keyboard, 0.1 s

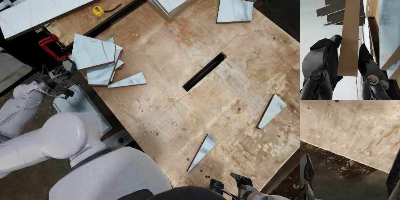R 327 604 -206, 9 100 -4, 30 1 95, 95. L -363 623 323, 82 -4 57, 4 100 2, 18. Camera 755, 0 97 24, 100 0 0

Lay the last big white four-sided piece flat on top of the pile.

L> f7 x18
